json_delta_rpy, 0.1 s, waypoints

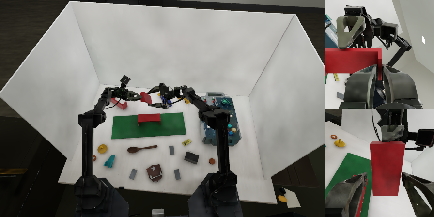R 493 29 216, 6 94 -33, 92 7 38, 66. L 475 76 258, -37 -91 17, -39 32 86, 6. Camera -167 -8 1059, 57 -4 -82, -6 -100 1

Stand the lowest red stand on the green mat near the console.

{"right": {"position": {"x": 2.6, "y": 9.9, "z": 0.0}, "rotation": {"roll": 0.3, "pitch": -0.1, "yaw": 0.0}, "grip": 1.00}, "left": {"position": {"x": -0.6, "y": -0.4, "z": -0.9}, "rotation": {"roll": 0.0, "pitch": -0.5, "yaw": 0.4}, "grip": 0.00}}
